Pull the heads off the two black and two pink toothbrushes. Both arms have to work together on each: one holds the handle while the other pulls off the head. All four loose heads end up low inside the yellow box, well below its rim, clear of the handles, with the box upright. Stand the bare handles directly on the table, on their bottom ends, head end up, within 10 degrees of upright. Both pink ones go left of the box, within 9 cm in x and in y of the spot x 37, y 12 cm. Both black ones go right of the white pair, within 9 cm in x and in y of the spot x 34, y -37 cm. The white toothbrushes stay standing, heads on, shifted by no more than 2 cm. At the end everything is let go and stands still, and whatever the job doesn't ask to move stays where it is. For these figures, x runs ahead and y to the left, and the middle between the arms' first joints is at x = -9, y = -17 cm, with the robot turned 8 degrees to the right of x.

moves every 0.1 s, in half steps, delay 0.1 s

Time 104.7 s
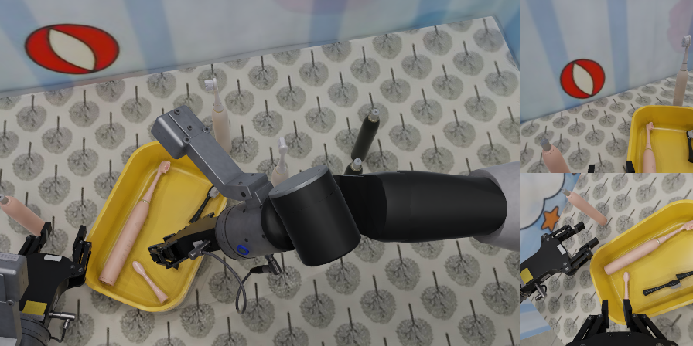C569 R467669293431572509561551561018e591637291 L434684302505547588598513487039e399599196

R532452514508504522500 L537488518480506506500
R536456515507504518500 L535492521482506507500
R537448518506504520500 L534500523478506508500
R540446522506504520500 L538498526478506508500
R542448523506504520500e564500466 L535500531480506508500
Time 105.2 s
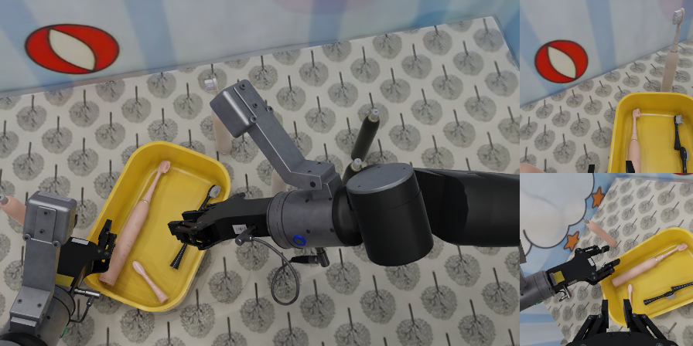C569 R475655298419557515552557563018e607636286 L442686306505566575596517479039e399603201

R544448523508504520500e565498462 L536506536478506508500
R543452521506504520500 L534508535478506508500
R542452523506504520500 L532508537480506506500
R539456522507504518500 L528510534482506507500e508552553
R533464519506504513500 L522508531484504507500e511548547
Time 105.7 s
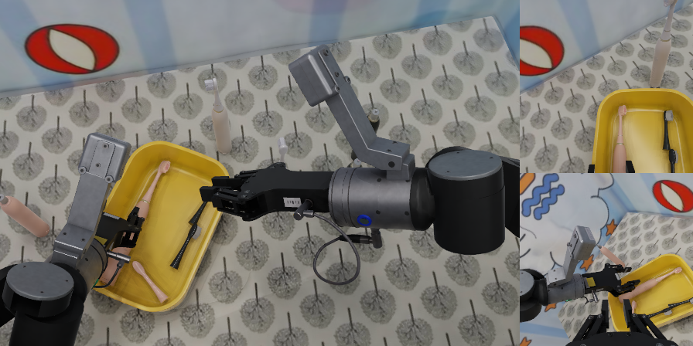C569 R484643302411542520544561566018e620633279 L448689313503579561594519471039e399610212

R528470514504504511500 L520510522487502504500
R517484507503502507500 L513504515494502501500
R507498504 L511502516493502503500
R502500500 L511508514489502504500
L515504517491502504500
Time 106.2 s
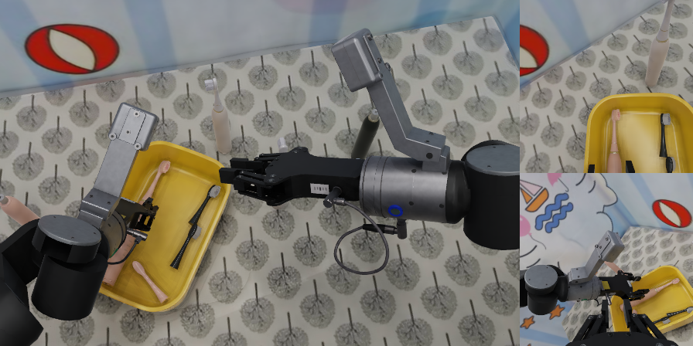C569 R488639304410536522541562567018e625631275 L453692316501586552593518468039e402618221

L509504516491502504500
L509504514493502503500
L508502514496502501500
L508502510494502501500
L506502511493502503500
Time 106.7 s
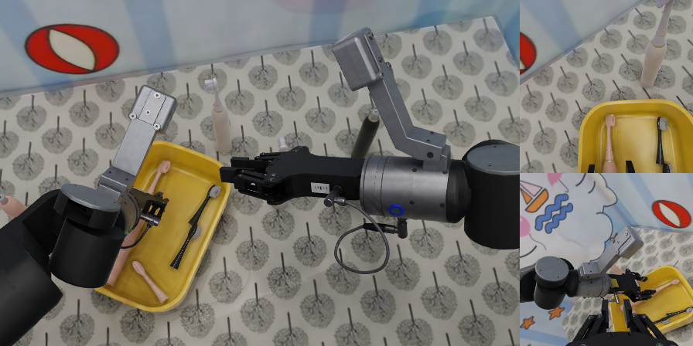C569 R488639304410536522541562566018e626631275 L455693319500589546592518465039e404620228

L506500511
L503500507
Le498490508
Le499490506
hold
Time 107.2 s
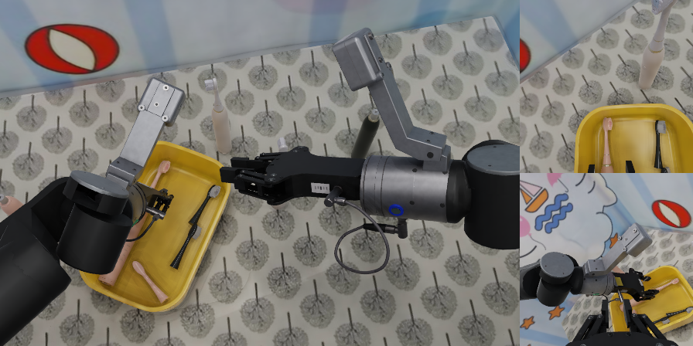C569 R488639304410536522542562566018e626631275 L456693320500589545591518464039e405620230

hold
hold
hold
hold
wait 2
L500526512503500507477
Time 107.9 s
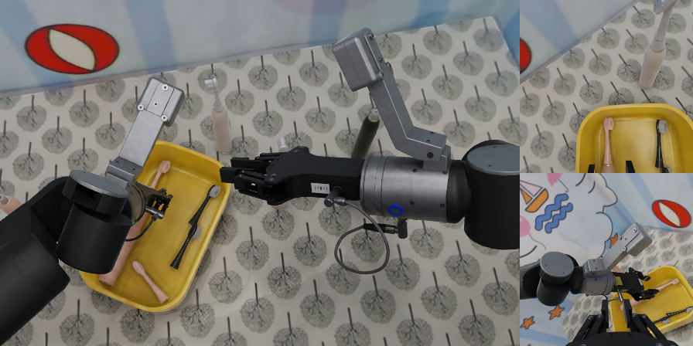C569 R488639304410536522541562566018e626631275 L456693320500589545592518464039e405621231

L502552523504500513477
L511560518502502513485
L509550516503502507500
L505540515
L502534511
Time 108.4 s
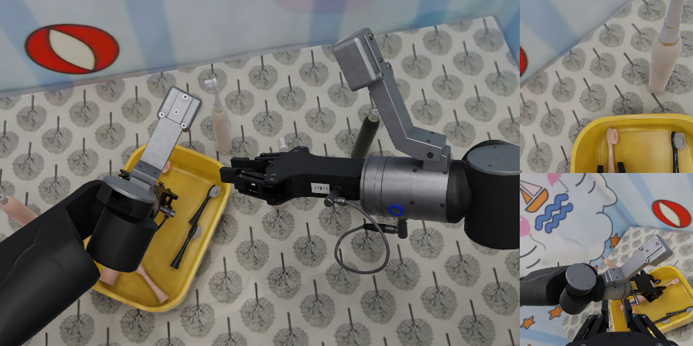C569 R488639304410536522541562566018e626631275 L455705326493587549590527465017e409626236

L502522509500500502500
L510516502495500495500
L517514497492500486500
L512508500494500487500
L510502500494500489500
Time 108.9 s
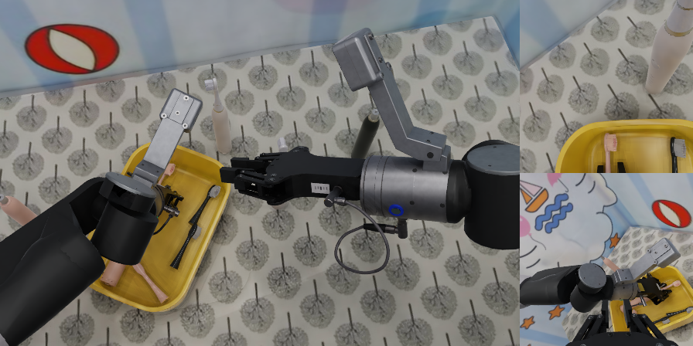C569 R488639304410536522541562566018e626631275 L458709326500590544591518463017e410627237

L511500498494498489500
L511498498494498487500
L511500498494500487500
L504498501497500493500
hold
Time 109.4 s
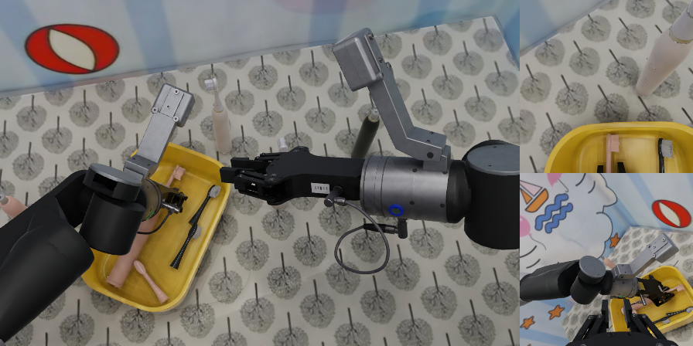C569 R488639304410536522541562566018e626631275 L461709325508591540592509463017e409626237

hold
hold
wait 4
L490500480485500503517
L479500459470502506517
L477496461470502506511
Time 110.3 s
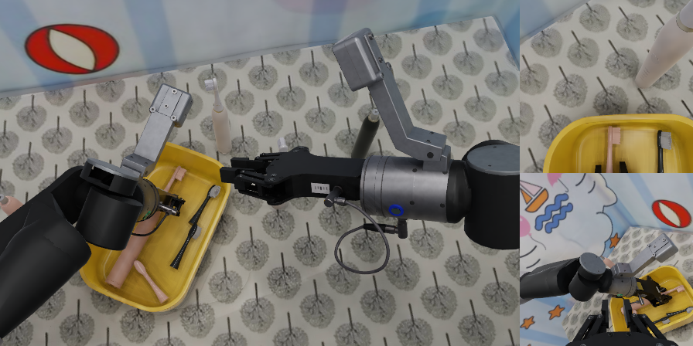C569 R488639304410536522541562566018e626631275 L458709319505596527592506461032e409624239

L482498468477502504500
L487498475481502502500e498470520
L492500486489500502500e498466520
L490498490493502505500
L493500484489502504500
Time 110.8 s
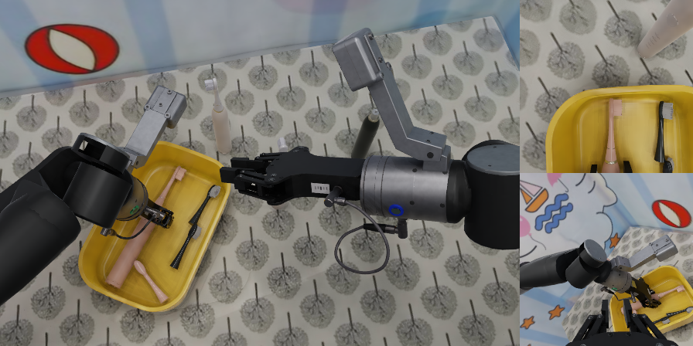C569 R488639304410536522541562566018e626631275 L455709314504599514592503460032e409619242

L493502484489500502500
L494502489491500502500e500470518
L494502487491500502500e500464520
L491498492493502503500
L494500491493502503500
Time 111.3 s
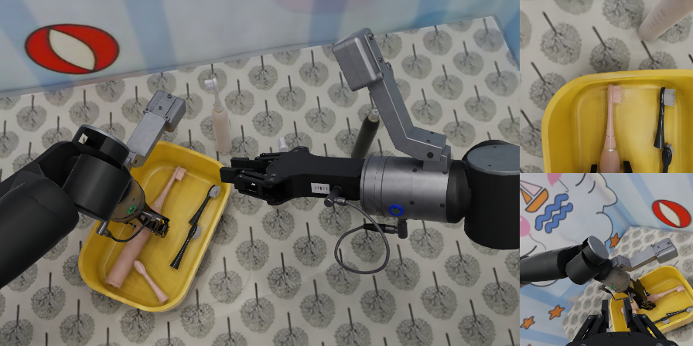C569 R488639304410536522541562566018e626631275 L453709310502600505591500460032e409614245

L496502491493502503500
L499502496e502476513
Le500478510
hold
hold
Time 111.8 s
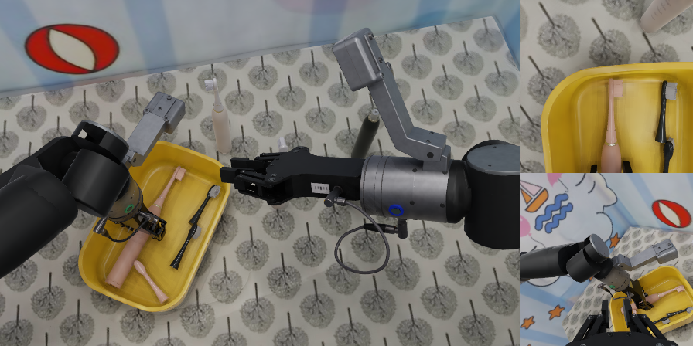C569 R488639304410536522541562566018e626631275 L453709309501600503591500459032e410612247

hold
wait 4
R500500500500500500512 L500500500500500500467
R500500500500500500512 L500500500500500500467
R500500500500500500508 L500500500500500500477
L502500500500498500477
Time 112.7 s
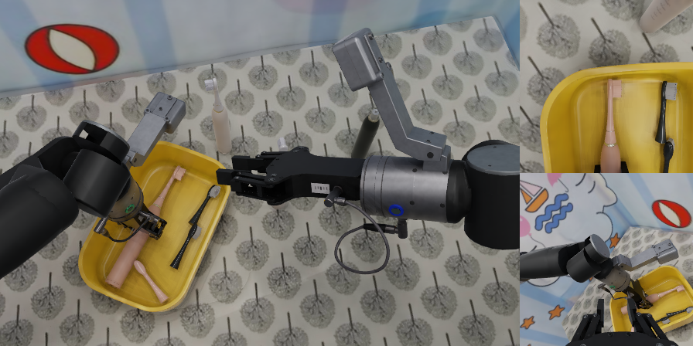C569 R488639304410536522541562566029e626631275 L453709309501600503591500459024e410612247

L502500500500498500477
hold
hold
L500470500503498496490
L500440500505496493490
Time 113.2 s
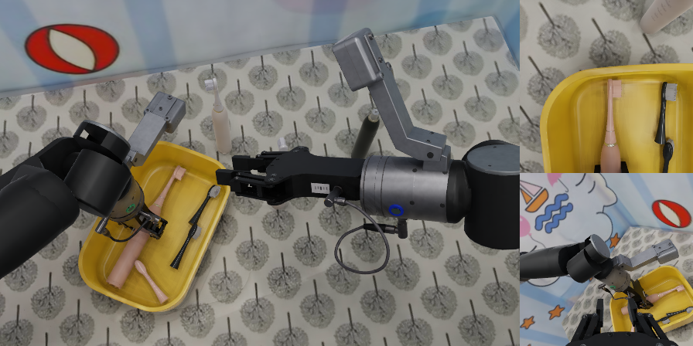C569 R488639304410536522541562566029e626631275 L453708308502600503592499460024e409610246

L497432506509496494490
L497430506512492492490e476456467
L500428502515488487490e474454456
L495440503514490491490
L498448500517488487490
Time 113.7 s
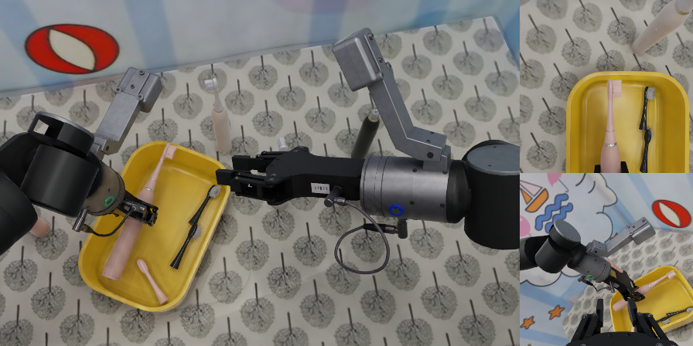C569 R488639304410536522541562566029e626631275 L453690309511598515595494468024e403603235

L502448500520484480490
L498450500523480478490
L498456500525480478490
R475510513 L501466496522482480490
R448520526 L499472494518484483490
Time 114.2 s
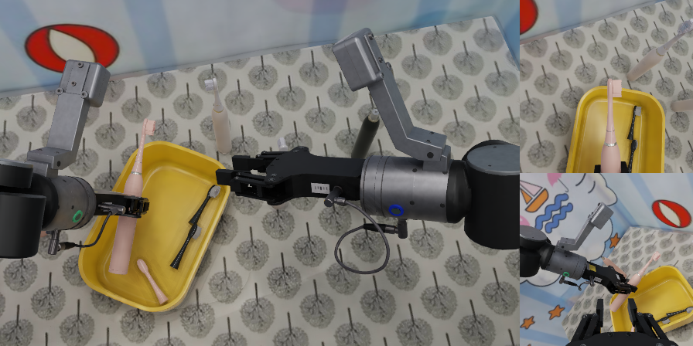C569 R486640305410536522541562567029e623632277 L454680310524590536596482481024e399601220

R446522526 L501478494513488486490
R444520526 L501478496515488487490
R441522531 L500476498517486485490
R446518526 L499480494513488486490
R446518526 L499482494513488486490
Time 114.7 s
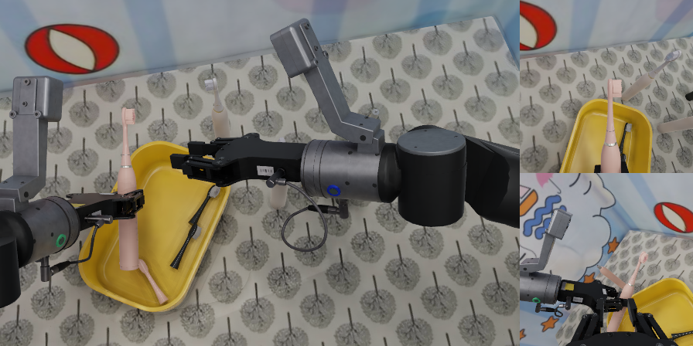C569 R471646313410536522541562566029e608638283 L454673310531579552595471489023e398600206

R439522529e436524516 L501478496518486483490
R446522528e440522513 L501482494515488487490
R444520526 L500484492513488486490
R446522526 L503482494513488484490
R449518521 L499486494511488488490
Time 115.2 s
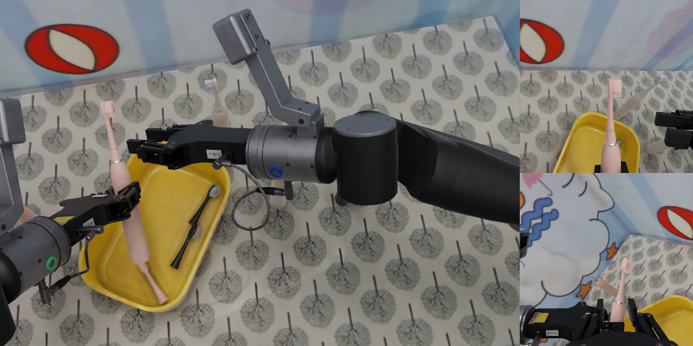C569 R459651319410536522541562566029e597642286 L454668310533568566591460495023e399599198

R469510514 L501492494507492493490
R474508509 L501498496
R474510509 L503500496
R474508507
R480506506
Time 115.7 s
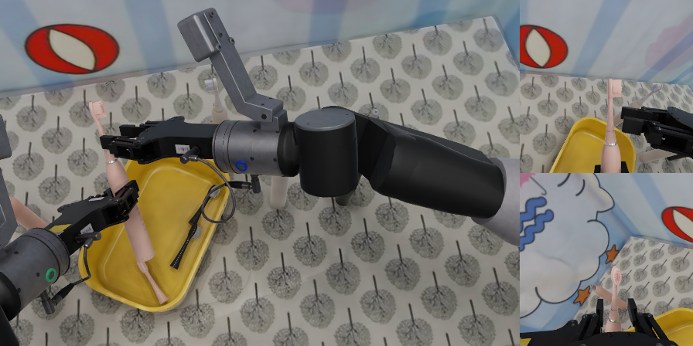C569 R451654321410537522541562566029e589643288 L455667310533564569590457496023e399598195

R482504507
R485506505
R487504506
R487504506
R487504506
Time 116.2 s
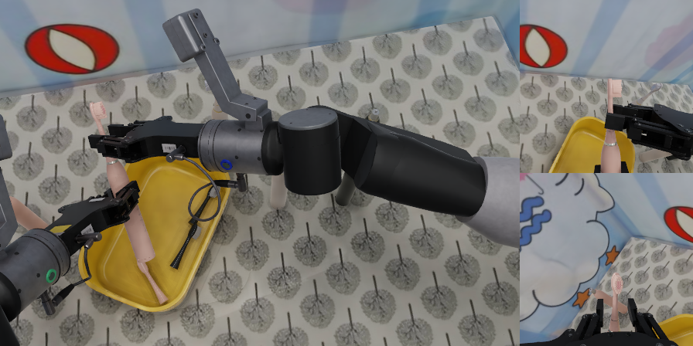C569 R448655322410537522541562566029e586643288 L455667309533564569590457496023e399598195

R489502504
R495500503
hold
hold
hold
R500500502500500500470
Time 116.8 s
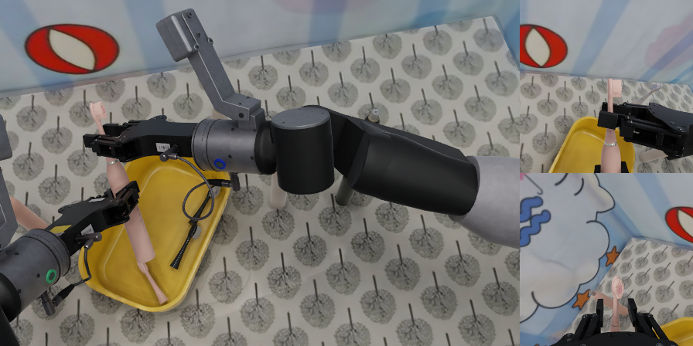C569 R447655323410536522541562566023e584643289 L455667309533564569590457496023e399598195

R500500502500500500470
R500500500500500498483
R500500502500502498492
R500500502500500500492
R500500500500500500492
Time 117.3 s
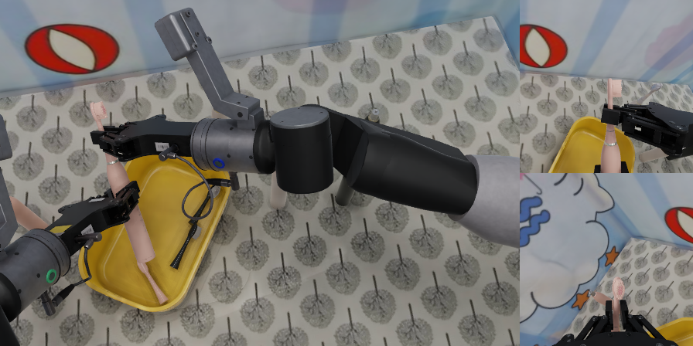C569 R447655323410537522542562566009e584642289 L455666309533564569590457496024e399598195

R499498504 L500504498
R498496508 L501506494
R498492512 L502508490
R497490514 L504510489
R499488516 L507512487
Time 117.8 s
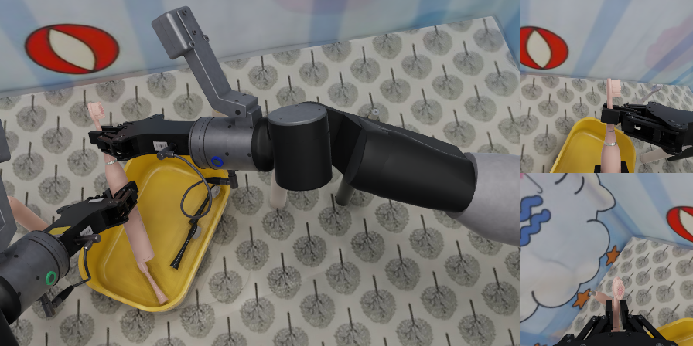C569 R446655322410538521541562566009e583642289 L454666309532563570591458496023e400598194

R498486520 L509514485
R497484524 L510516482
R499482526 L512518480494504499490
R501482525502504502492 L514518480494504497490
R502484521 L513514484
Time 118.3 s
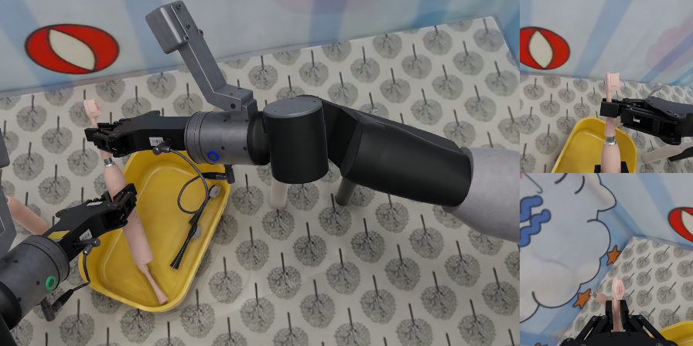C569 R445653326410537522542562566009e582641290 L455669307534564569590457496024e400598192

R501498504
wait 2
L472498488513496507490
L445492479526494513490
L458502477515494509490
R508524491492502486492 L458502475515492507490
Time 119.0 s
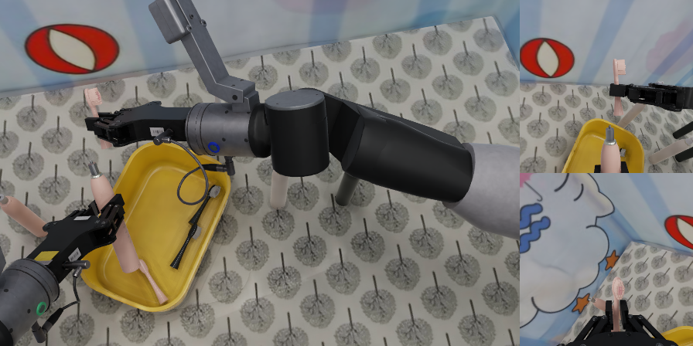C569 R445653326410537522542562566009e582641290 L448668304528557577593463494024e402596186

R514552482485502473492 L446492475526492511490
R505530483491498482492 L456502477515494509490
R507534485491498482492 L458506477515494509490
R514556480485500471492 L447500479526492513490
R513564474482500466492 L438514474528488514490e498484508
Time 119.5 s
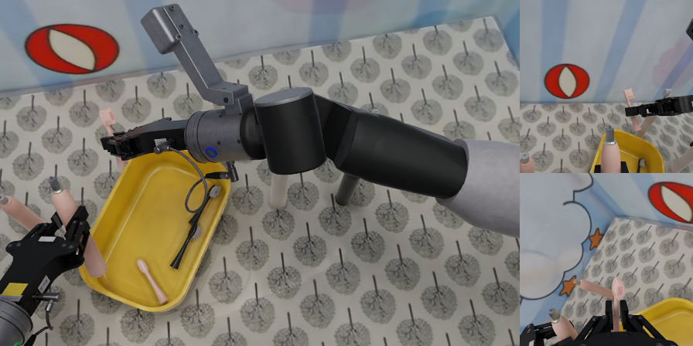C569 R450665322421559517556559558009e578640291 L436665300518540590596475492023e405593180

R513560474482500468492e462502499 L445520477528490514490e489492526
R513562474484500468492e460502496 L455532479526492515490
R512564472482500468492 L460534484526492515490
R506540481489498482492 L480526490513496507490
R503538482491498484492 L485528495511498506490
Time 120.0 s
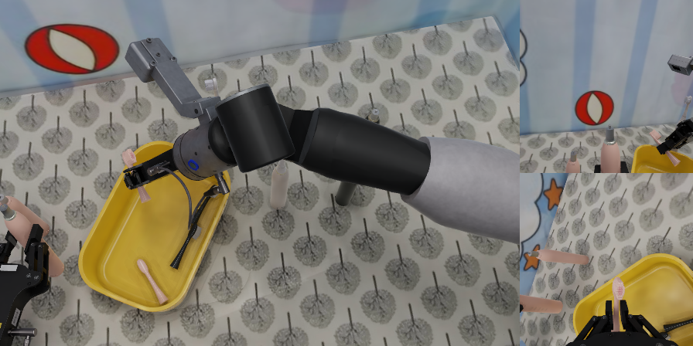C569 R453680316439579506571550550009e570639291 L425669296507519598599488495023e402595188

R509556475489500475492 L478522498522494511490
R505552474490500478492 L482528497517496509490
R501550476491498484492 L489538496513498507490
R501558476492500486492 L482540498517496509490
R501560474492500486492 L488546498513498509490
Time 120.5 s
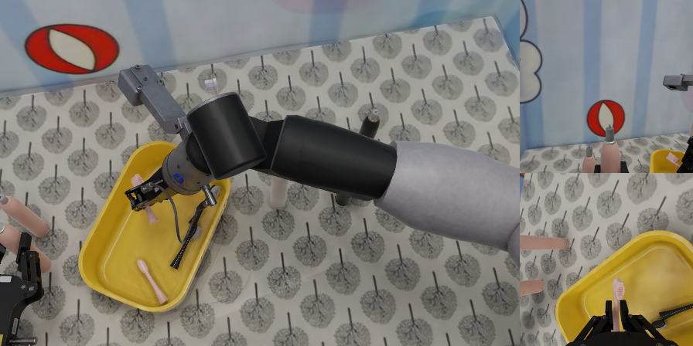C569 R455693311453588500578542546009e563639290 L419673296501501600600498499023e399603199

R501546476494500489492 L492534498507498505490
R498536487497500493492e490496500 L496532501
R498532491e496496501 L498534502
R500528500 L498534498
R500522498 L498528498
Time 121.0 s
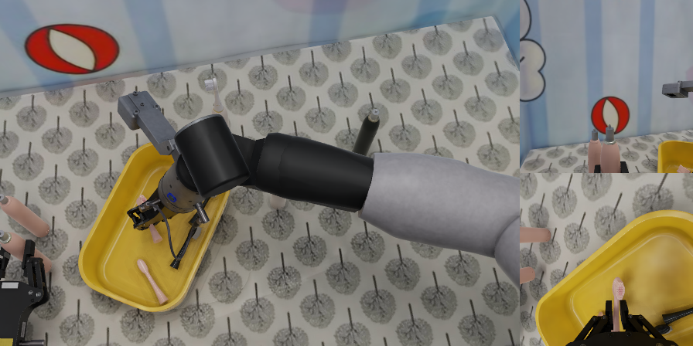C569 R455703309458591498581539545009e560639289 L418682296500498600600500500023e400613205

R499518496 L498522500
R499518494 L498516500
R499516496 L498514500
R499516496 L498516500
R499516494 L500516502
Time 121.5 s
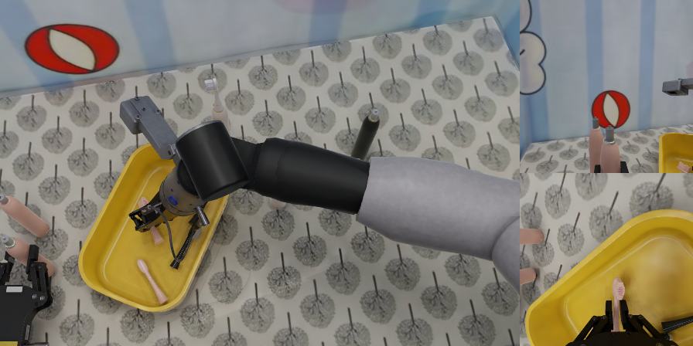C569 R454706309458591498581539545009e559640289 L417686296500498600600500500023e401617203

R499514494 L500512502
R499510494e499492506 L500506502
R499504496e499490506 L500502500e504508493
hold
hold
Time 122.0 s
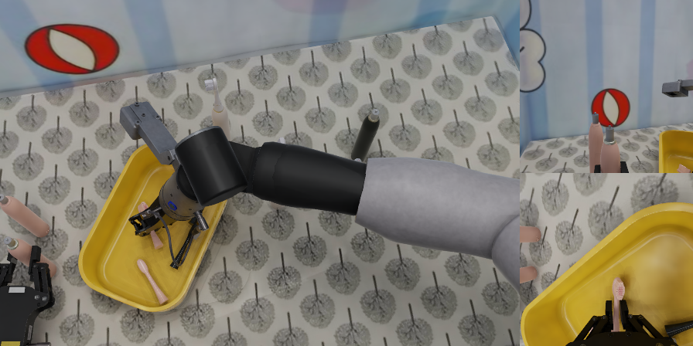C569 R454707308458591497580539545009e559639289 L417687296500498600600500500023e401619202

hold
hold
hold
R502502500500500500514 L502500502502500500523
R502502500500500500510 L500500502502500500523
R500500500500500500507 L500500500500500500520
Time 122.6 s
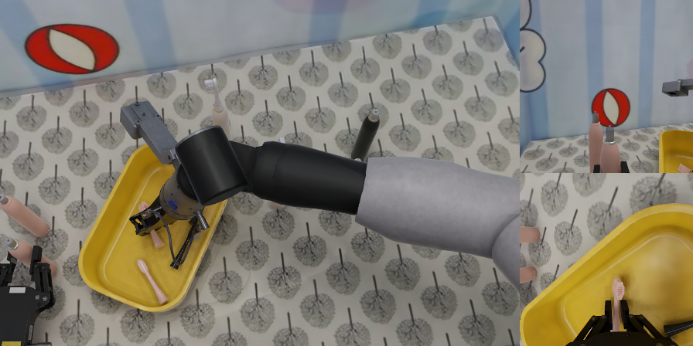C569 R454708308458591497581539545018e559639289 L417687296500497600600500500043e402619202

L500500498500500500505
hold
hold
hold
R502470498 L497498483
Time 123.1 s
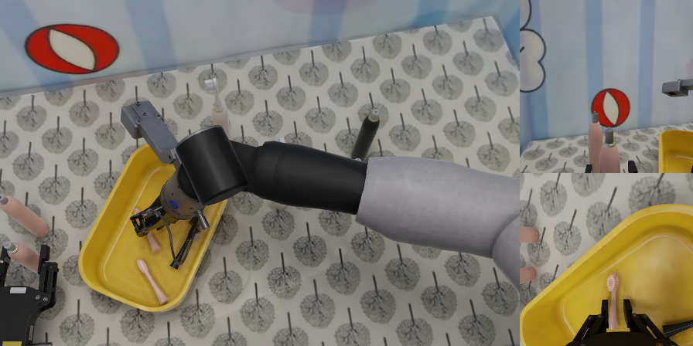C569 R455707308458591497581539544018e560638290 L418687296500497600600500500045e402619200

R506440499 L499498465
R504428503 L498502457
R514430503 L498500457
R523434498 L498496457
R524438501 L497494461
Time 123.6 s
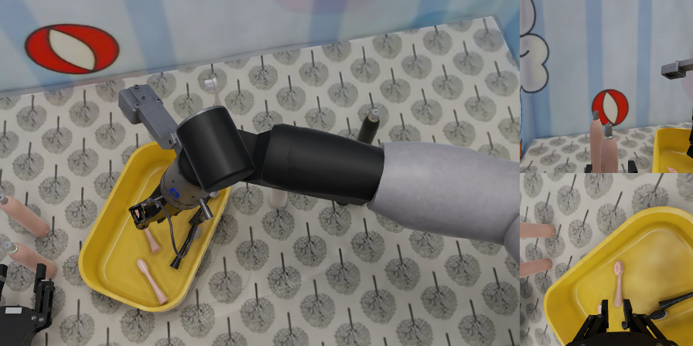C569 R459691307459591497581538544018e564635292 L417685287500496600600500500045e403617192

R514460501 L499498473
R525448499 L500480478
R544426492 L501458476
R528444501 L499470484
R507478504 L502494490
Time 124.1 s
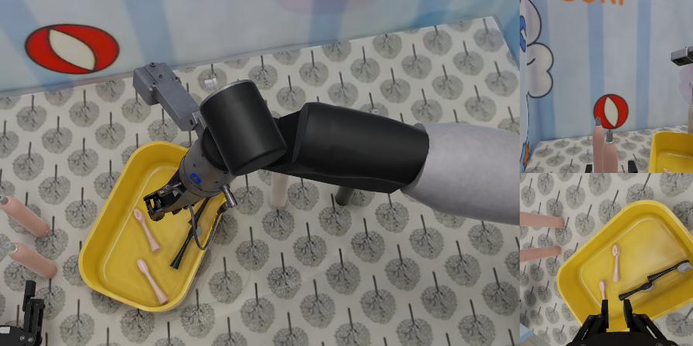C569 R465679307458591497581539545018e570633295 L417680282500497600600500500045e403613187

L503502496
hold
hold
hold
hold
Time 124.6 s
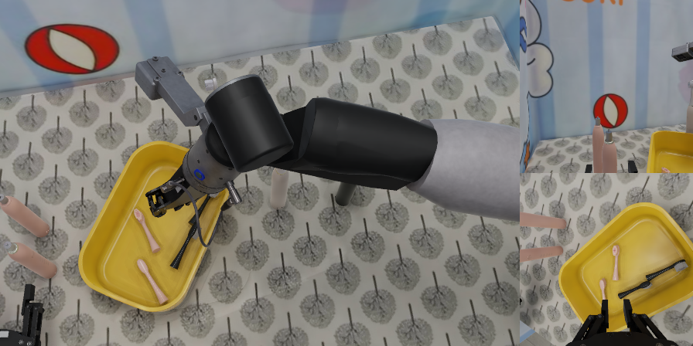C569 R465679307458591497581539545018e571632295 L417680281500497600600500500045e403612187

hold
hold
hold
hold
hold
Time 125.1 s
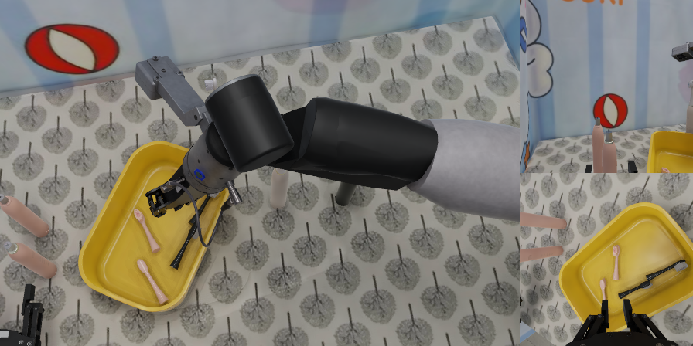C569 R465679307458591497581539545018e571632295 L417680281500497600600500500045e403612187

hold
hold
hold
hold
hold
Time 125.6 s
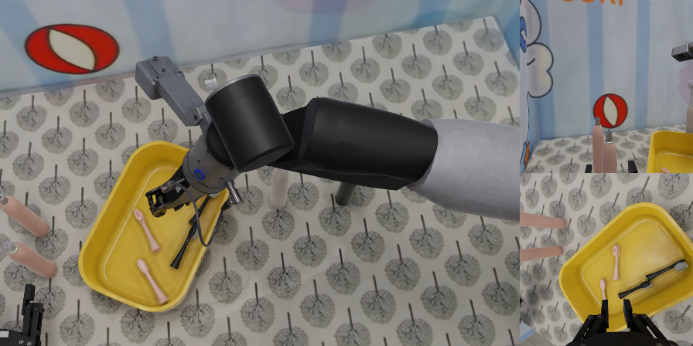C569 R465679307458591497581539545018e571632295 L417680281500497600600500500045e403612187

done
